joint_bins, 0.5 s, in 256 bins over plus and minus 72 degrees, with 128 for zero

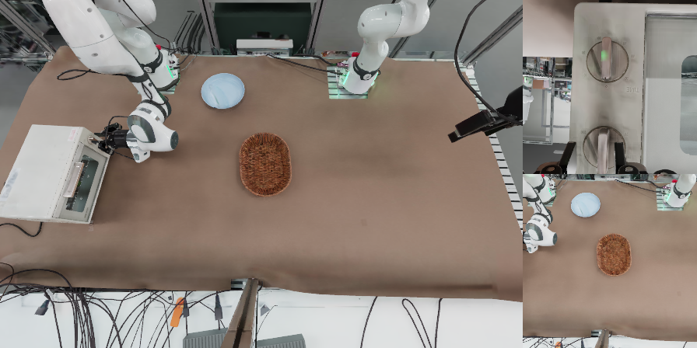R joints 15 28 2 -129 -68 89 -22, 433 -135 158, -9 -99 -14, 100 -9 -2, 32. Camera 843 543 923, -32 -1 -95, 0 100 0

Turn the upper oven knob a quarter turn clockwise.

128 128 128 128 129 128 134 0
